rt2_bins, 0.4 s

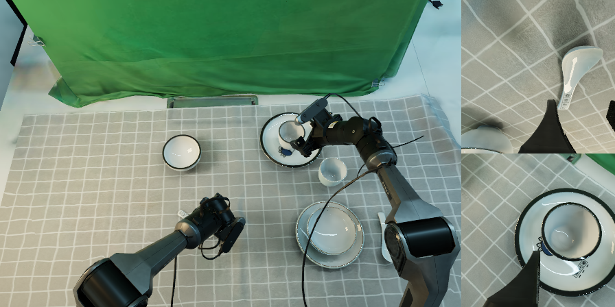R 500 -142 121, 42 40 -82, 69 -72 0, 78. L 277 145 62, 19 28 -94, -83 56 0, 53. Camera 30 37 971, 44 2 -90, 1 -100 -2

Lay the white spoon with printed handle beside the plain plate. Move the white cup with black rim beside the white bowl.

0 139 137 111 128 127 128 2 129 131 110 127 128 127 168
